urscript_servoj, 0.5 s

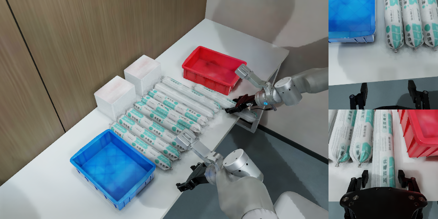R joints 44 39 -73 -89 87 15 -48, 533 -167 31, 69 2 -72, 3 -100 0, 58. L joints -77 58 106 -110 -115 9 48, 468 241 96, 58 0 -81, 0 -100 0, 69. Camera 243 628 919, 42 -51 -75, -78 -63 -1
servoj([0.7637, 0.6887, -1.2677, -1.5501, 1.5248, 0.2654, -0.8448]) # right
rq_move(45) # right
servoj([-1.3435, 1.0102, 1.8424, -1.9162, -2.0106, 0.1631, 0.8462]) # left
rq_move(5) # left

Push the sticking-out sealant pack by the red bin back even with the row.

servoj([0.7220, 0.7490, -1.2743, -1.6716, 1.5423, 0.2538, -0.9112]) # right
rq_move(41) # right
rq_move(1) # left
